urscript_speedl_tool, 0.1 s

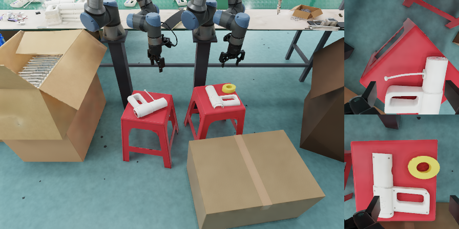R 355 770 1124, -2 100 9, 98 0 18, 87. L -98 764 1092, 0 100 0, 59 -1 -81, 87. Camera 1449, 0 73 68, 100 1 0

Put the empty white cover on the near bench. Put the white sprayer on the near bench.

speedl(in_tool([-0.072, -0.150, 0.173, -0.03, 0.07, -0.01]), a=5) # right
rq_move(1) # right
speedl(in_tool([-0.179, 0.137, 0.165, 0.04, 0.02, 0.20]), a=5) # left
rq_move(2) # left
